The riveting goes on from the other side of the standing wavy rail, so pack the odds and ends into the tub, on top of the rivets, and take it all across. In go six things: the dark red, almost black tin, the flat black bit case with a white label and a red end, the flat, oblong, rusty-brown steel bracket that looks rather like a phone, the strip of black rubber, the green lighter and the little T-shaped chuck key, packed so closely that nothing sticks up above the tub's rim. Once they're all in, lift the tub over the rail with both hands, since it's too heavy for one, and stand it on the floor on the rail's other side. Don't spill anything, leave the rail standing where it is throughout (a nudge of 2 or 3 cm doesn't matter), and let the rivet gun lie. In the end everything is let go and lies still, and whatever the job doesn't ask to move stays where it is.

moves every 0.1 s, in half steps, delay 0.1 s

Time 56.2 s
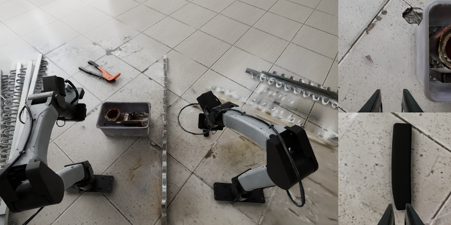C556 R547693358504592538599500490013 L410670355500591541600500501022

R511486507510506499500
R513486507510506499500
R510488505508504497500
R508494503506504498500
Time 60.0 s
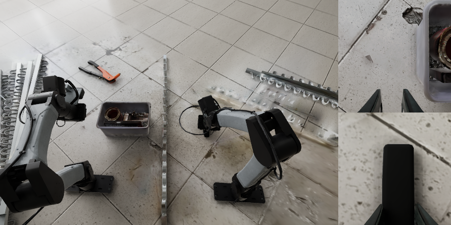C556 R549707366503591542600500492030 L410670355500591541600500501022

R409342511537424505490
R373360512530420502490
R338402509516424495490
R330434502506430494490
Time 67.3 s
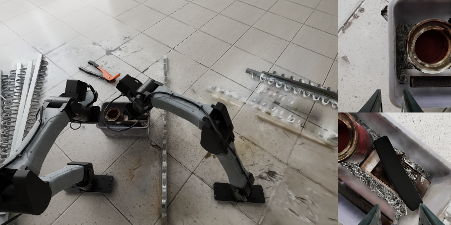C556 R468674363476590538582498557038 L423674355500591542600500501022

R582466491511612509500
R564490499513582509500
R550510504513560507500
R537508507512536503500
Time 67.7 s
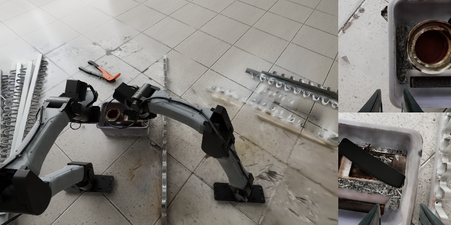C556 R476676360495589544599499513038 L423674355500591542600500501022

R521486510514522505500
R509464515517514509500
R509462513515508507500
R511464513514506503500
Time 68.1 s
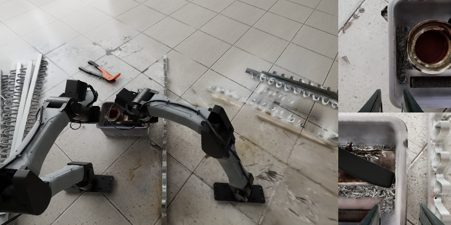C556 R478680360499590544600499503038 L423674355500591542600500501022

R513462513514506503500
R511464511512504503500
R509474507508504503500
R504488504
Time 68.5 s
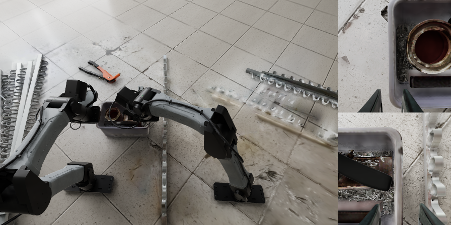C556 R479676361499587549600501501038 L423674355500591542600500501022

hold
R500508500
R500508498
R500508498
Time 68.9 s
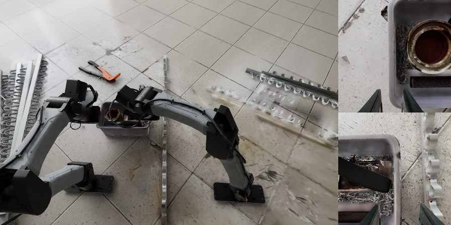C556 R480674361499586550600502500038 L423674355500591542600500501022

R500508498
R500508498
R500506500
R500506500
R498506500
R498506500
R497524510500500500494 L499518510
R496542520500500500494 L496536522502500500500
R496556528 L496548530
R495560533 L497550536
R495558537 L499542540506500500500
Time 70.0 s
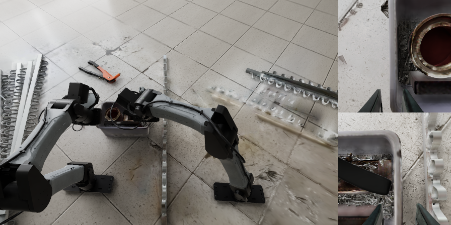C556 R479679362499586550600501500033 L422680356500592540600500501022

R495556537 L501538540508500499500
R495552535 L501536538506500500500
R496552530498496500500 L501538534
R496538522 L500524528
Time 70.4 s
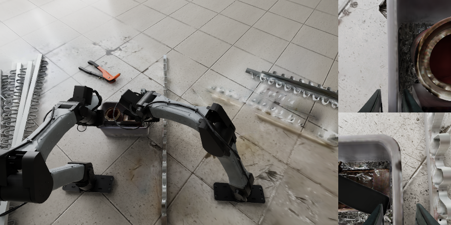C556 R480686367500586551600501499033 L422688360499592540600500501022

R495526514 L500510520
R495516508 L499500516
R496514504 L499498512
R498514504 L499500508
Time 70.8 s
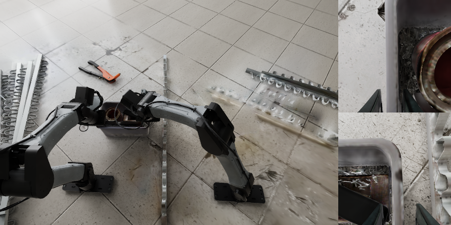C556 R480688369500586551600501499033 L422690362500591541600500501022

R498514502 L498502506
R500514502 L498502506
R502512502 L500502504
R500508500
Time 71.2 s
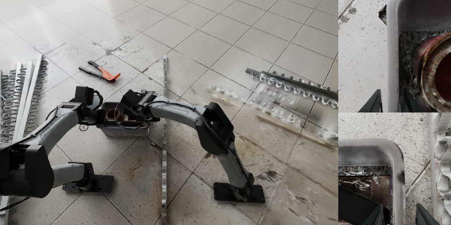C556 R480689369499586550600501500032 L422690362499591542600500501022

R500506498
R500504498
R500504498
hold
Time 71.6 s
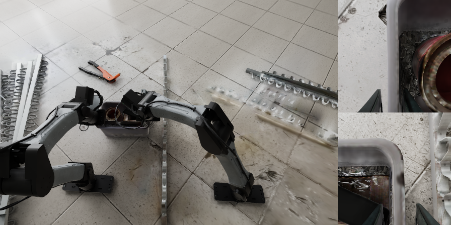C556 R480690369499587550600501501032 L422690362499591542600500501022

hold
hold
hold
R500500498500500498467 L500498500500500500478
R500500498500500498467 L500500500500500500478
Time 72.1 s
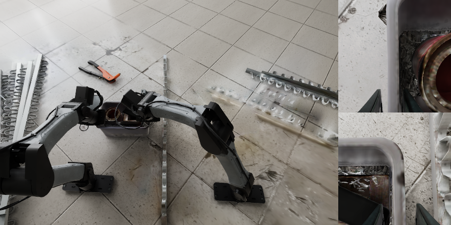C556 R479690369499587550600501501022 L422690362500591542600500501015

R500500500500500500488 L498500500500500502492
R500498500502498498492 L494500500500500504492
R500498500502498498492 L494500500500500506492
R500500500502498498492 L494500500
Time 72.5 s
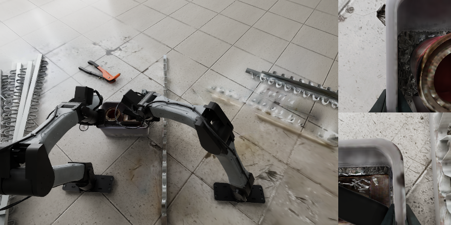C556 R479690369499587550600502499009 L423690362501591542600497502009

R502480502 L494482500
R502462502 L494464500
R502464502 L494464500
R502464502 L494466500
R504466504 L494468504502502506492
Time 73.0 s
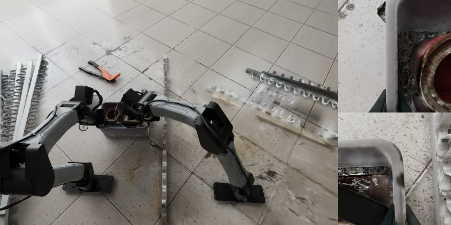C556 R479690369498588548600502499009 L423690362501591540600497503009

R504466506506498498492 L494468506504504506492
R504466506506500498492 L494468506504504506492
R504466506508500497492 L495468508504504506492
R504468506508500495492 L495472510506504506492
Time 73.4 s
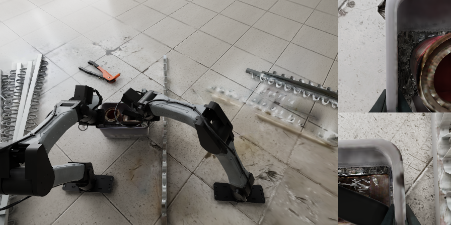C556 R479690369498588547600503499009 L422689361501592539600497503008

R505470512512500495492 L497476514508504505492
R507472513512500495492 L497478516510504503492
R507474513512500495492 L497482518510504503493
R507476513512500495492 L497484516510504503492
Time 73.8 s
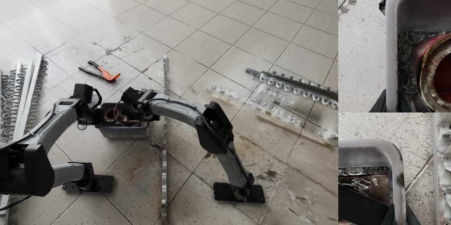C556 R479689368498589545600503499009 L422688360501593537600498504008

R505478512512500495492 L497486516510504503493
R507482511512500495492 L497490514508504503492
R507486509510500495492 L499492510508502503493
R506490506506500498492 L499496508506502504492
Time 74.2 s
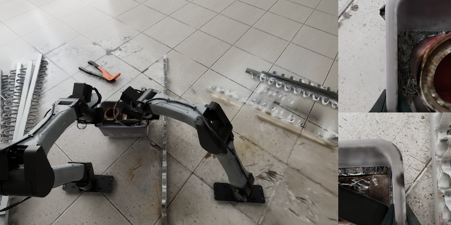C556 R479687369498588547600503499009 L422686361501592539600498503008

R506492504 L498496506
R506494502 L500500502
R506494502
R506494500
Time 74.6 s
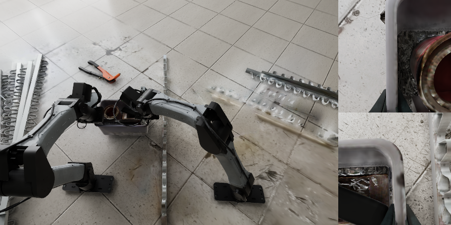C556 R479687369499587549600502499009 L422686362500591541600499502008

R506496500
R506496500
R506498498 L500504498
R506498498 L498506498
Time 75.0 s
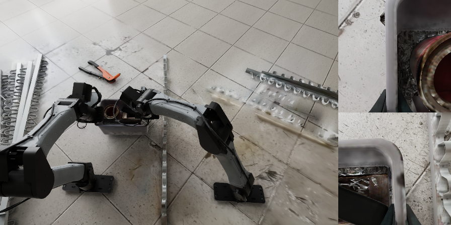C556 R479686370499587550600502499009 L422685363500591542600499502008

R504500498 L498506496
R504502498 L498506496
R504502496 L498506496
R504502496 L498506496
R502502498 L496506496
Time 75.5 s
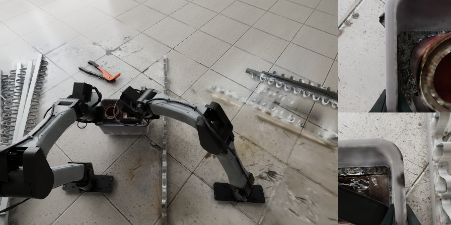C556 R479686370499587550600502499009 L422685363500591542600499502008

L496506496
L496506496
R502486496498498498491 L496490494496500500492
R506470494 L495476490494500500492
R506440494498498496491 L495446490494500500492
R507412493 L495418488494500502492
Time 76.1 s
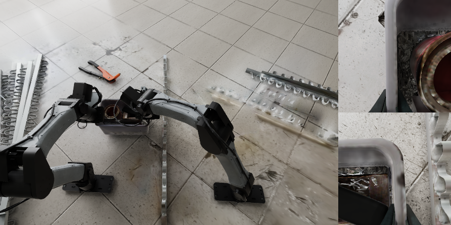C556 R480686369500587549600501499009 L423685362501591542600498501008

R514392495 L501396490
R518390497 L507392489496498504492
R542406495498498500491 L533406487494498504492
R562422493496498502491 L555420486492496505492
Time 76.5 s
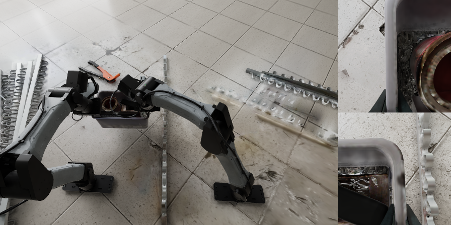C556 R481669370500586551600501499009 L424669363501590544600498501008

R587454489 L583450487492498505492
R602476490494498502491 L601474488492498503492
R606500490494496502491 L605492486490494503492
R600508494494494504491 L601498486490490505492
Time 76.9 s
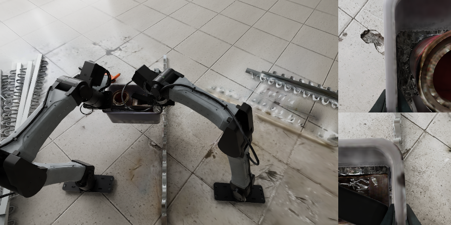C556 R498660369502585552600499497009 L441660363504589545600497497009

R594514498494492506491 L595496486491488507492
R591514503496490506491 L591496485491486509492
R589514503496488506491 L589494483491486509492
R587516503496488506491 L587496483491486509492
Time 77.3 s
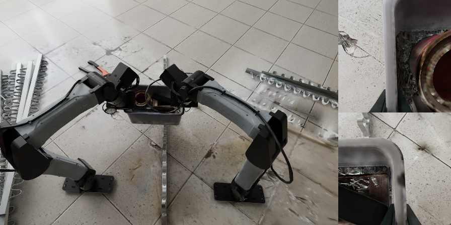C556 R519659367503586552600499495010 L462659363505589545600497495009

R585518503494488506491 L585496481491484509492
R585520505494486506491 L583496481489484509492
R583520507494486506491 L581496481489482509492
R581520510496486506491 L579496482491482511492
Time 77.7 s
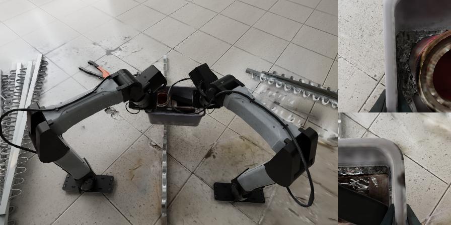C556 R537659366504586551600499494010 L480659362506589544600497494009

R579518512498484506491 L577494482491482511492
R578518516498482506491 L577494482493480511492
R574528520500482506491 L573502486495480508492
R570538528502482506491 L569512490496480506492
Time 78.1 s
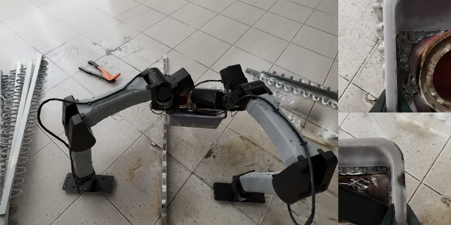C556 R561659363505587549600499491010 L503659360506590542600497492009

R549562532504482506491 L550536494496480506492
R531578540506480506491 L536552497498478504492
R506590544509480507491 L508566501500478504492
R492590547511482507490 L494572506502480502492
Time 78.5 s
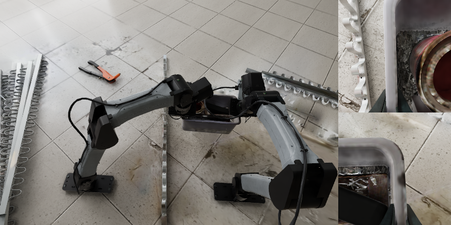C556 R574669361506588547600498491010 L517668358505592540600498492008

R482586548512482505490 L483572511504480502492
R478582548512484505490 L477568512504482502492
R474564546513484507490 L473552512504482502492
R472550546511484507490 L471540510504484504492
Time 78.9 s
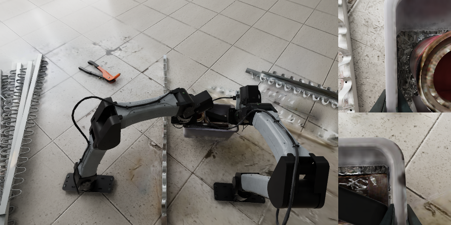C556 R576684360506589546600498492010 L519683358504592539600498494008

R471534544511484507490 L469530511504484504492
R469528543511486509490 L467528511504484506492
R469526539509486511490 L465530509503486508492
R467526537509486513490 L460532507503486510492
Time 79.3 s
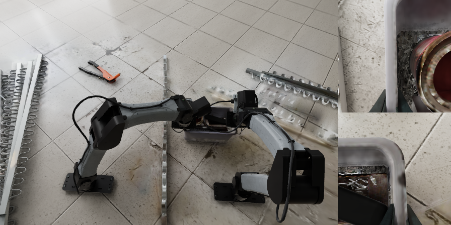C556 R577689361507588547600495493010 L520689358506591540600496495008

R465522535507486513490 L458526507501486512492
R465522533505486514490 L458524505499486512492
R464520529505488514490 L460522503497488514493
R466520529503488514490 L460522501495488512493
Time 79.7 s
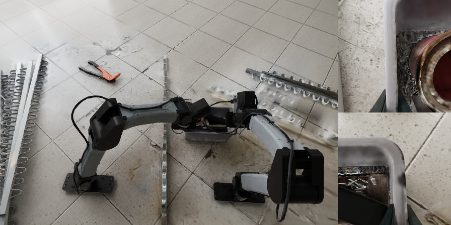C556 R577690362508587548600495494010 L520690358507590542600495495008

R476516528503488510490 L466520501495488510493
R484514527502488504490 L474516500494488506493
R486512527502488504490 L474516500494488506493
R484512525504488504490 L472516500494488506493
R484512525504488504490 L472516500494488506493
R484512525504488504490 L472516500494488506493
R484512525502488504490 L472516500494488506493
R484512525502488504490 L472516500494488506493
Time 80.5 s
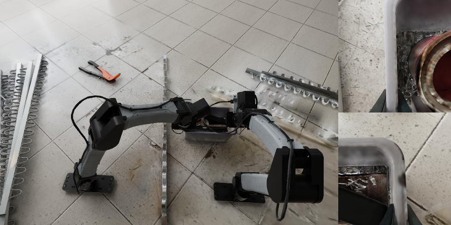C556 R577690362507587548600495494011 L520690358507590543600494495008

R484510523504490504490 L474516500495490508493
R485508519504492504490 L474516498495492508493
R485508515502494506490 L474516498495494508493
R487508515502494506490 L476516498495494508493
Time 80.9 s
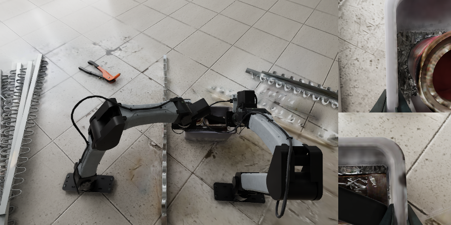C556 R577691364507587549600494497011 L520690359507590543600493498008

R487508513502496506490 L478514498495496508493
R487508511502496506490 L480514498495496508493
R489508509502498506490 L480514498495496508493
R489508509502498506490 L480514498495498508493
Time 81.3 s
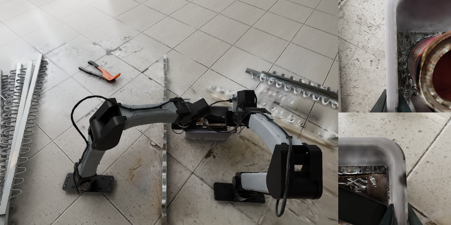C556 R577691364506587549600494498011 L520690359507590544600493499008

R489508509502498506490 L482514497495498508493
R489508509502498506490 L482512497495498508493
R489508507502500506490 L482512497495498508493
R489508507500500506490 L482512497495498508493
R489508507500500506490 L484512497495498508493
R489508507500500506490 L484512497495498508493
R489508507500500506490 L484512497494498506493
R491508507500500506490 L484512495495498508493
R491508507500500506490 L484512495495498508493
R490508505500500506490 L484512497495498508493
R490508505500500506490 L484512495495500508493
R490508505500502506490 L484512495495500508493
R490508505500502506490 L484512495494500506493
R490508505500502506490 L486512495494500506493
R490508505500502506490 L484512495495500508493
R494504502500502504515 L492508497496500504516
R498502500500500502515 L498502498500500500516
R498502498498504504513 L496504498498500502513
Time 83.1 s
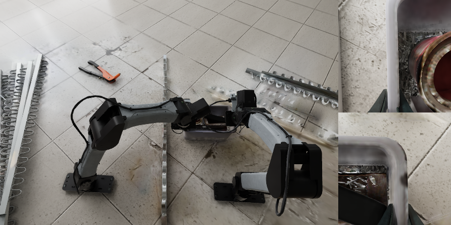C556 R577691365507586550599489504019 L518690359505590544600494499016

R491502493499514516500 L507502493
R486484477498520522500 L505482482
R485464463496522526500 L502460470498498498500
R484432453498524528500 L499428460
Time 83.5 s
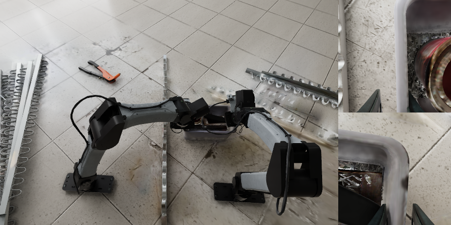C556 R578691365510586549598482511026 L517690360504590544600496499023

R484404453500526528500 L498396452
R487388467502528528500 L506372453497500492500
R490388477504528528500 L517362457499500486500
R488432477500526530500 L521390460499500482500
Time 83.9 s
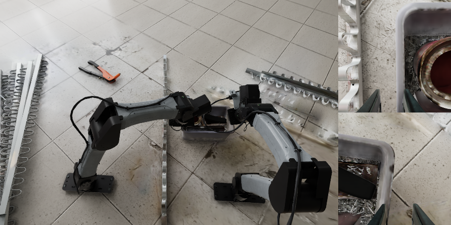C556 R577676362511585552597481511026 L514681359497590544600503500023

R486474471494526531500 L531424459496502478500
R484500471493524533500 L549460460494504472500
R482498479497524532500 L563476463493504468500
R483494485501526532500 L574476466493504462500
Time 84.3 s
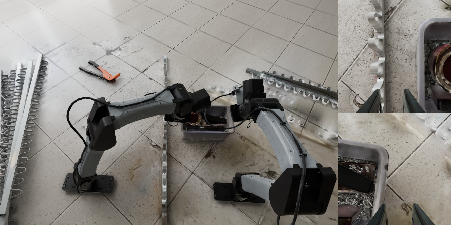C556 R578671360512586551597480511026 L508673358490588546599511501023

R481492489501524532500 L580476468495504460500
R481490491503524532500 L574476472495504462500
R482490497504524530500 L566480473493506466500
R486492499504522526500 L551486482494504472500
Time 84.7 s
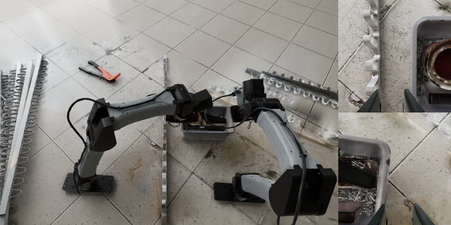C556 R577671359510587549598484509026 L512671356494589546600506502023

R488496501504518520500 L535492491494502478500
R494500500501516516500 L522498498495502486500
R496500502503514510500 L512502499498502494500
R500500502502512506500 L504504500
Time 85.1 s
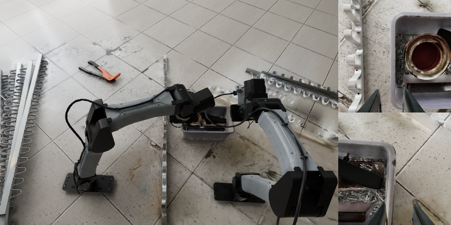C556 R575670359505587549600491504026 L517669354504590544600495501023

R502500502502508504500
L496502502
L496502502
L496502502
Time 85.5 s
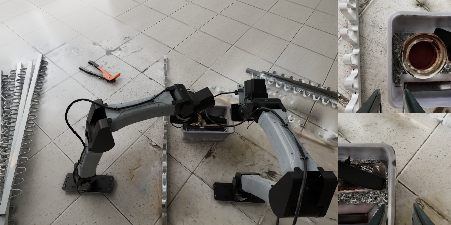C556 R575670359505587550600494500026 L517669354505590543600494500023

L496502500
L496502500
L496502500
L496502500
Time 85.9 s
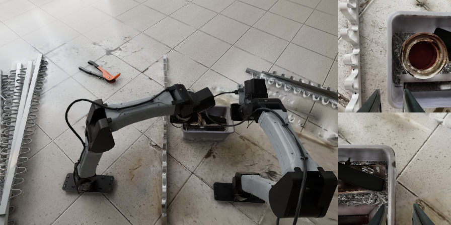C556 R575670359505586550600494500026 L517669354505590543600494500023

L496502500
R500504498 L496502500
R500504498 L496502500
R500504498
R500504498
R500504498
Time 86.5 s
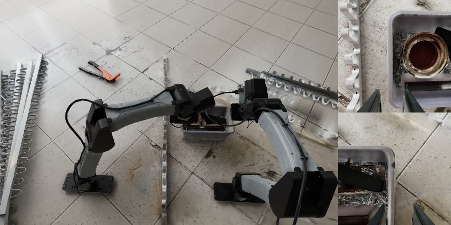C556 R575670359505586551600494500026 L517669354505590543600495500023

hold
hold
hold
hold
